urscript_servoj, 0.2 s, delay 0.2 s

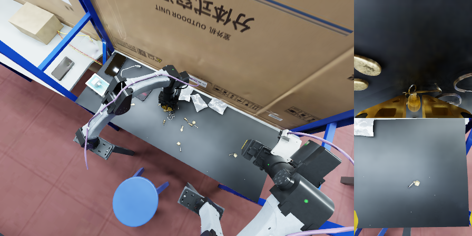R joints -14 77 97 -82 -7 -11, 278 -358 309, 46 1 -89, -1 -100 -1, 93. L joints -29 146 124 -83 14 -41, 351 65 15, -34 -10 -93, 23 -97 1, 9. Camera 108 -114 847, 25 12 -96, 47 -88 1
servoj([-0.2360, 1.3521, 1.6908, -1.4395, -0.1157, -0.1966]) # right
rq_move(0) # right
servoj([-0.5120, 2.5441, 2.1637, -1.4548, 0.2524, -0.7109]) # left
rq_move(230) # left

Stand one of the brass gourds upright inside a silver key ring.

servoj([-0.6096, 2.2681, 1.9091, -1.2530, 0.0518, -0.8402]) # left
rq_move(240) # left
